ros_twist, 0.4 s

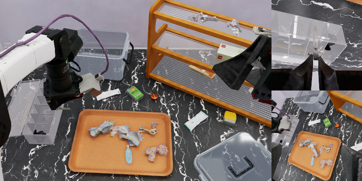R 261 -205 362, 88 43 -21, 28 -82 -49, 92. L 353 243 116, 0 6 -100, -97 -24 -1, 7. Camera -115 -3 734, 65 0 -76, 1 -100 0

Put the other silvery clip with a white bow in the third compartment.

right_twist: {linear: {x: 0.000, y: 0.000, z: 0.000}, angular: {x: 0.00, y: 0.00, z: 0.00}}
right_gripper: {position: 0.092}
left_twist: {linear: {x: 0.030, y: 0.059, z: -0.022}, angular: {x: 0.05, y: 0.03, z: -0.22}}
left_gripper: {position: 0.000}
